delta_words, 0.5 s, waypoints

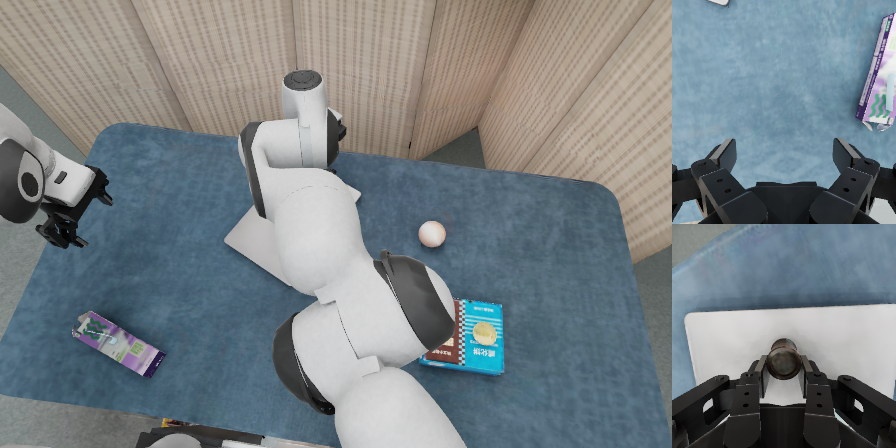R -58 852 539, 0 100 -1, 81 -1 -59, 26. L -470 695 341, 0 100 0, -29 0 -96, 85. Camera 897, 0 90 44, 100 0 0

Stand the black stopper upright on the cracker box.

R left 1 up 36 away 5 tipaway 1 close 26 L open 1
